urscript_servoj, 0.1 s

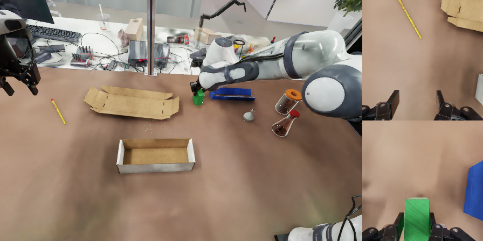R joints 20 47 1 -85 -6 147 14, 732 -250 74, 25 4 -97, 18 -98 1, 41. L joints -27 -13 9 -132 3 119 -23, 455 390 300, 0 0 -100, 7 -100 0, 59. Camera 3 2 717, 63 -16 -76, -9 -99 13
servoj([0.3547, 0.8207, 0.0097, -1.4787, -0.1114, 2.5576, 0.2514]) # right
rq_move(135) # right
servoj([-0.4685, -0.2287, 0.1510, -2.3021, 0.0517, 2.0846, -0.4019]) # left
rq_move(82) # left

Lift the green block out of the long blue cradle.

servoj([0.3468, 0.8249, 0.0179, -1.4704, -0.1052, 2.5532, 0.2441]) # right
rq_move(80) # right
rq_move(81) # left
